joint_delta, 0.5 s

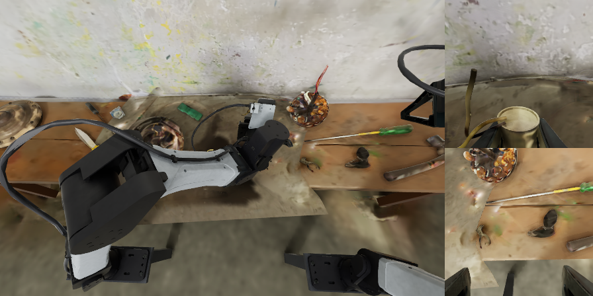R joints -13 77 98 -84 -6 -12, 272 -354 299, 46 0 -89, 1 -100 1, 68. L joints -57 126 78 26 -50 -16, 409 -82 119, 97 -8 -24, -9 -100 -2, 27. Camera 58 1 555, 47 4 -88, 3 -100 -2

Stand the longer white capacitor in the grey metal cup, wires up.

R500500500500500500501 L497528509528504507494
